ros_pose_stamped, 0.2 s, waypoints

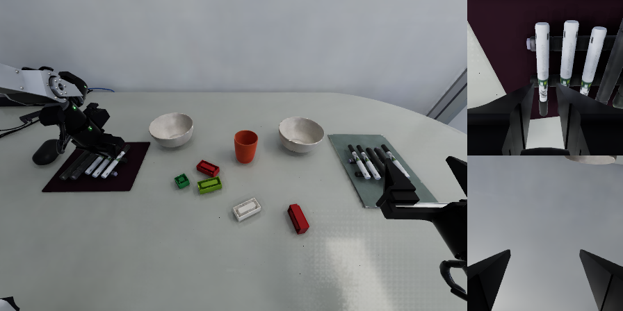R 240 -302 232, 100 -8 3, 8 99 -14, 88. L 426 369 56, 22 -3 -97, 16 99 1, 24. Camera 30 -1 463, 70 0 -71, 1 -100 0
right_pose: {position: {x: 0.2399, y: -0.3023, z: 0.2324}, orientation: {x: -0.024, y: 0.697, z: -0.079, w: 0.713}}
right_gripper: {position: 0.0878}
left_pose: {position: {x: 0.4256, y: 0.3692, z: 0.0556}, orientation: {x: 0.079, y: 0.991, z: -0.004, w: 0.112}}
left_gripper: {position: 0.0245}

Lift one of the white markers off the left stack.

right_pose: {position: {x: 0.2419, y: -0.2963, z: 0.2304}, orientation: {x: -0.024, y: 0.697, z: -0.079, w: 0.713}}
left_pose: {position: {x: 0.4256, y: 0.3692, z: 0.0356}, orientation: {x: 0.079, y: 0.991, z: -0.009, w: 0.107}}
left_gripper: {position: 0.0243}
